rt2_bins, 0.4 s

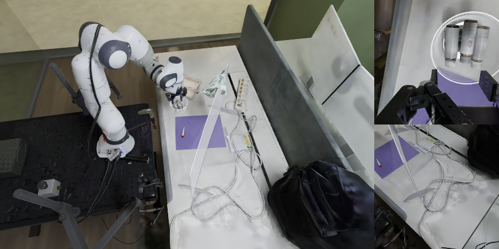R 368 229 127, -2 0 -100, 97 25 -2, 59. Camera 290 -609 1185, 9 52 -85, 98 -17 0

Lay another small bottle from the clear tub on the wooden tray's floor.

0 128 127 128 130 129 127 88
